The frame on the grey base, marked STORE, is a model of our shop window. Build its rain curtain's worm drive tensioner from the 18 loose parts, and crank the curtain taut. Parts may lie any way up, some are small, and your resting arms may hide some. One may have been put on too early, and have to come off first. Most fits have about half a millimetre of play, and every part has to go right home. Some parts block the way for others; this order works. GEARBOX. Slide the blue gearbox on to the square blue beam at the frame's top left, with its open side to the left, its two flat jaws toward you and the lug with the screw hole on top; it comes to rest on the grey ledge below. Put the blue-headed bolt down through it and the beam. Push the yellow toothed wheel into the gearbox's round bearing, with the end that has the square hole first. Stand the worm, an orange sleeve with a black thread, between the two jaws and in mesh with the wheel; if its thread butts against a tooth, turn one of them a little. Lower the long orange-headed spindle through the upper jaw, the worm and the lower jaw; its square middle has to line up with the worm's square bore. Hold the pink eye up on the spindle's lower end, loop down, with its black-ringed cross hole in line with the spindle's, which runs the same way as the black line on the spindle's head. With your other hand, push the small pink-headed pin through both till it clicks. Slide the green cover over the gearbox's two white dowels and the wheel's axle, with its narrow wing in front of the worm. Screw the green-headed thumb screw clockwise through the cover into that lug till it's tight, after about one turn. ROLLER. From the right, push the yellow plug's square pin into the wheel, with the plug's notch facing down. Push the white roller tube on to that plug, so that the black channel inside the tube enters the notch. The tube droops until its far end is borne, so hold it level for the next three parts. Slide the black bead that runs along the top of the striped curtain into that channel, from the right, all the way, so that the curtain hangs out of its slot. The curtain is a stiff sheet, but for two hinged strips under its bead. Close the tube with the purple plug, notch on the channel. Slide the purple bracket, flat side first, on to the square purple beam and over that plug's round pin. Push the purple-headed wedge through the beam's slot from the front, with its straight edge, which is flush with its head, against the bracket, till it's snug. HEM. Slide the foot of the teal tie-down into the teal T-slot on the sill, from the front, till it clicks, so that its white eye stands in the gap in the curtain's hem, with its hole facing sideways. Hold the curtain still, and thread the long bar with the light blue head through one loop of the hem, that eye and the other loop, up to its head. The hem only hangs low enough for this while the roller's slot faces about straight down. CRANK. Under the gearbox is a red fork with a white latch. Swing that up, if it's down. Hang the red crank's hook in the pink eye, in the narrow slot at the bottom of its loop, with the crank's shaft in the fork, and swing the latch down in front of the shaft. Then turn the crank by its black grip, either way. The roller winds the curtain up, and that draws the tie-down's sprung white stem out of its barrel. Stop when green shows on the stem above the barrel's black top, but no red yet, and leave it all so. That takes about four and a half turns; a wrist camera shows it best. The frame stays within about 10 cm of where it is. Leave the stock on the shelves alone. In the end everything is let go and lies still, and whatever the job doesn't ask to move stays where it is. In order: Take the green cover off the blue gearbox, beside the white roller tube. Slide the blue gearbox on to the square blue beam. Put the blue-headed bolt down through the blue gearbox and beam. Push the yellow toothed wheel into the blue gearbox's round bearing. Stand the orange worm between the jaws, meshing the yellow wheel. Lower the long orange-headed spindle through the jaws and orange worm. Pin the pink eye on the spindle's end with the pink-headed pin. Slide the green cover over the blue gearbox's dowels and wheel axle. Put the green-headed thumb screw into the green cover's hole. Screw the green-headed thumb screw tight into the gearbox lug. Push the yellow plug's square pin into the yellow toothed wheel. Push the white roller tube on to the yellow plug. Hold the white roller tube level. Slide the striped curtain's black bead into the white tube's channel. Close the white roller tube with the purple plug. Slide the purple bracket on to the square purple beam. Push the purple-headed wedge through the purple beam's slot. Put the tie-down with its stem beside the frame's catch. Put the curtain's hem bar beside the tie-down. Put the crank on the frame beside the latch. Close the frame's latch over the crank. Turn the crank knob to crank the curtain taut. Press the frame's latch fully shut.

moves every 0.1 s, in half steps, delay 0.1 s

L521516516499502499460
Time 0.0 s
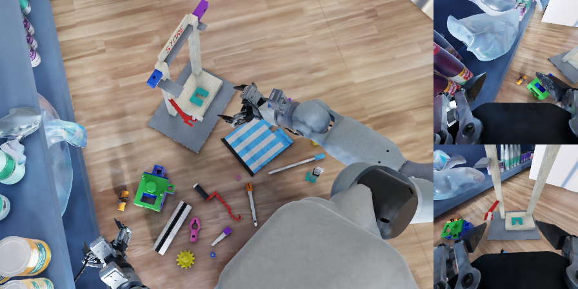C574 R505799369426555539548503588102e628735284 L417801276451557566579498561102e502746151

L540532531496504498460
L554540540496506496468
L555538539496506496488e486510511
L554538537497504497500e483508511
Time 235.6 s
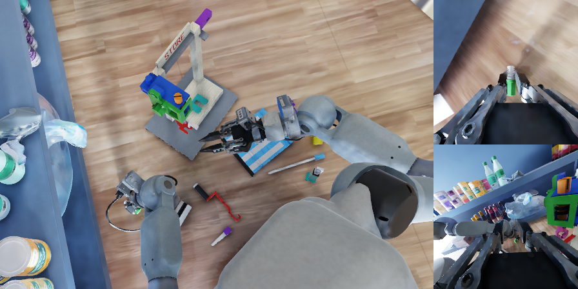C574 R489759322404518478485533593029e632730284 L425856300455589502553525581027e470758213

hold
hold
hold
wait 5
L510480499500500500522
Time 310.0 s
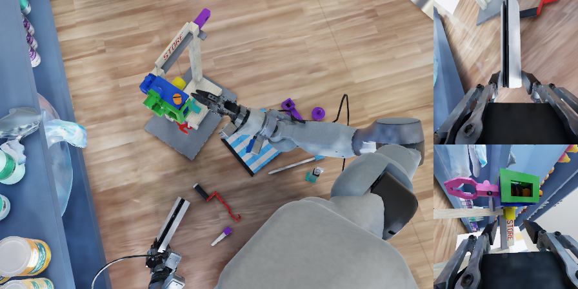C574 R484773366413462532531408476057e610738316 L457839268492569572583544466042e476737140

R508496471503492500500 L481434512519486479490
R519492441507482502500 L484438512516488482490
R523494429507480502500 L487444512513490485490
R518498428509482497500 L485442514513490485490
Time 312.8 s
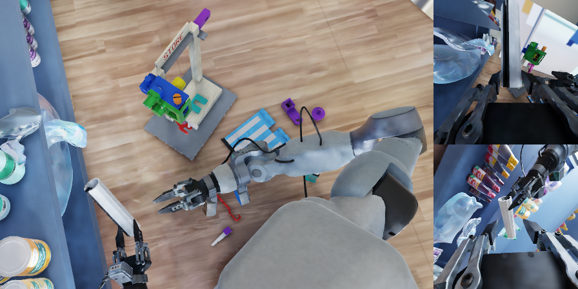C574 R458767285410487458537427443057e608735322 L444769276479512597589461524042e501727130

R470484503507496502500 L497500494
R474484505506494503500
R471478510504494504500
R477486511504496502500
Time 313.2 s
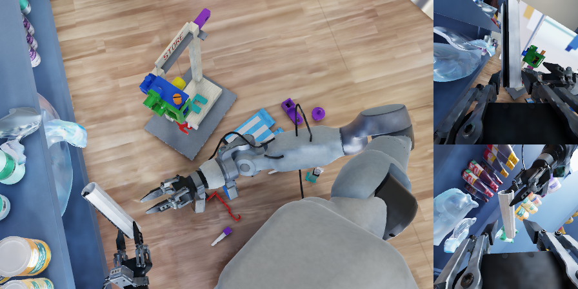C574 R453764285412487454540429442057e603737324 L444769275478511597588460525042e502726130

R481488509504498502500
R484490507504498502500
R486492505
R487492507501498501500
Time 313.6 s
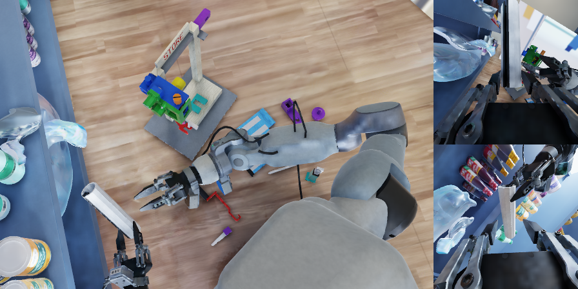C574 R449761287413488453542431441057e600737326 L444769275478511597588460525042e502726130

R487492507503498503500
R487492507
R493496504
hold
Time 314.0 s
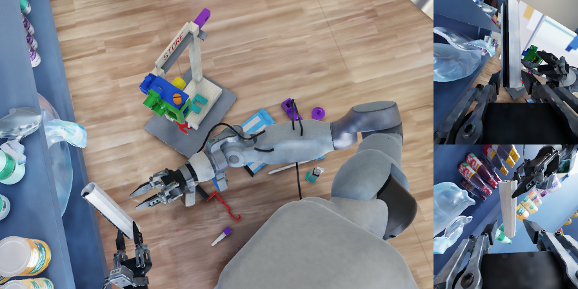C574 R448760287413487452543432441057e598738326 L444769275478511597588460525042e503726130

hold
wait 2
R478496491500496500500
R461492482501496501500
R462490483501496504500
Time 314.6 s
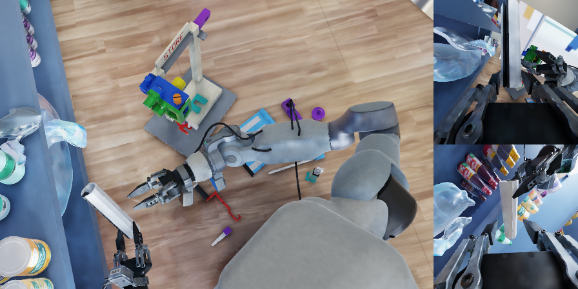C574 R444759286414487450544433441057e595739326 L444769275478511597588460525042e503726130

R472496485
R476500487
R479498487
R489500491
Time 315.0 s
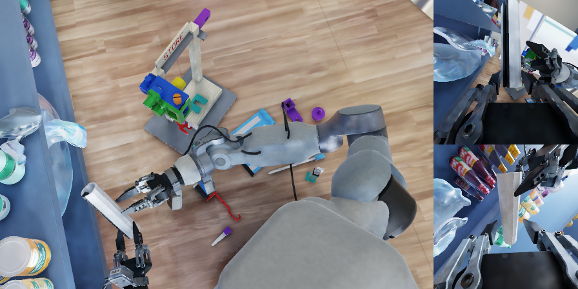C574 R439758283415486449546433442057e590742326 L444769275478511597588460525042e503726130

R490500493
R489502491
R486500491
R488500493
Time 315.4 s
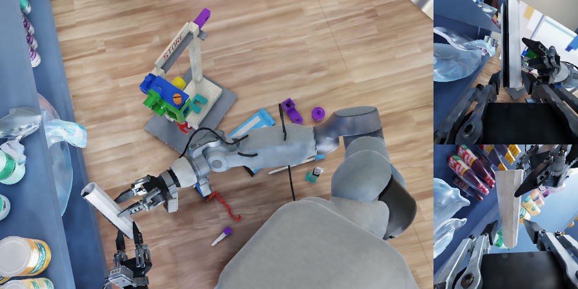C574 R436758282415486449546433442057e588743325 L444769275478511597588460525042e503726130

R488500493
R490500493
R496502496
hold
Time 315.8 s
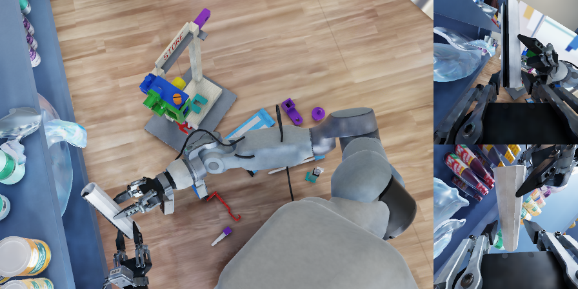C574 R435758281415486449546433442057e586744325 L444769275478511597588460525042e503726130

hold
hold
R500502500500500500460
R500500500500500500460
R500500500500500500460
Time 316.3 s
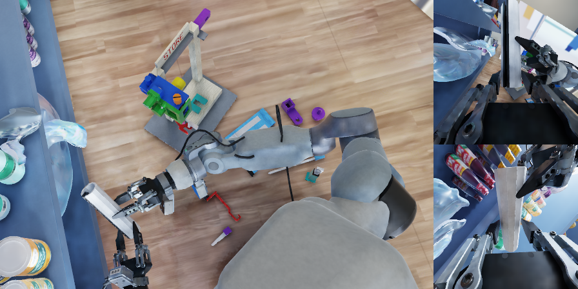C574 R435758281415486449546433441042e586744325 L444769275478511597588460525042e503726130

R500498500500500500460
R500498500500500500460
R500500500500500500460
hold
